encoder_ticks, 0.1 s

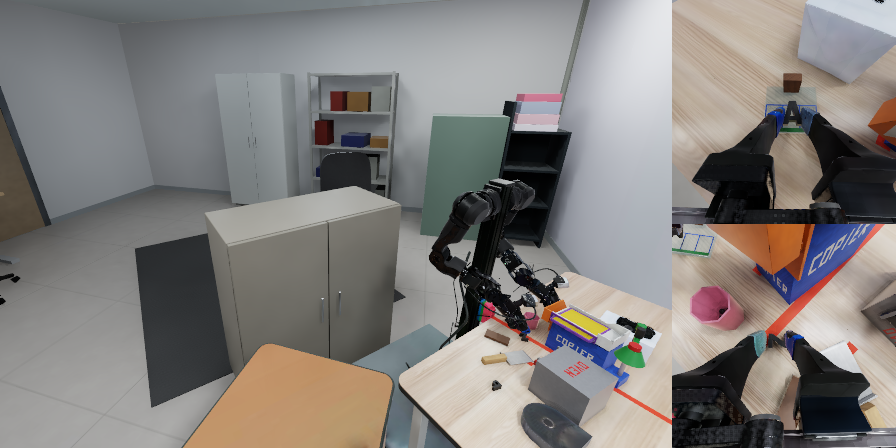R joints -18 9 -18 89 -8 22 -21, 219 -21 45, 52 48 -70, 68 -73 -1, 23. L joints 18 -6 11 80 -30 39 -6, 240 227 39, 68 47 -57, 57 -82 0, 21. Camera 590 -1112 843, -76 52 -39, 56 83 0
1839,2146,1845,3059,1954,2295,1814,23,2251,1984,2176,2959,1706,2491,1977,21

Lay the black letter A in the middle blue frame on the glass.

1839,2146,1845,3059,1954,2295,1814,24,2245,1987,2171,2943,1704,2482,1966,14
